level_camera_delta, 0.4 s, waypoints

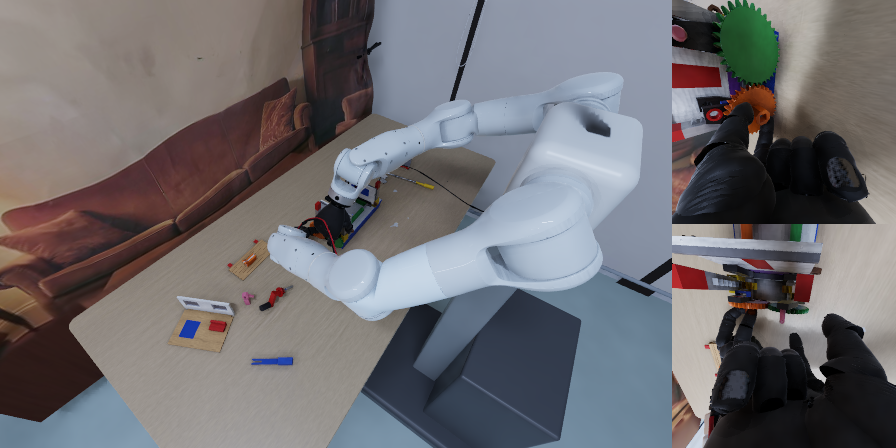R 13 738 619, 47 88 5, 84 -47 26, 43, tips 1 -123 193, 2 -174 196, -6 -136 119, 4 -135 105, 26 -135 103. L -71 802 679, 71 17 68, -54 75 37, 26, tips 16 135 191, 19 172 188, -2 143 106, 14 142 90, 40 133 86. Camera 843, 0 75 67, 100 0 0

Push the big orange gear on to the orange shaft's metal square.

R500500500500500500502i500500500 L476491471500502505503t501500500i500499500l500500500
